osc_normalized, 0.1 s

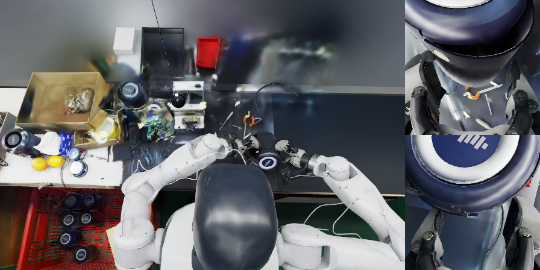R 359 -268 129, 43 71 -56, 56 28 78, 75. L 366 -162 122, 14 -82 -56, -50 43 -75, 76. Camera 79 44 1219, 30 1 -95, 2 -100 -1

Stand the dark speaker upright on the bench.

[0.008, 0.001, 0.006, -0.003, 0.113, 0.017, -0.14, -0.003, 0.001, 0.005, -0.003, 0.117, 0.022, -0.15]
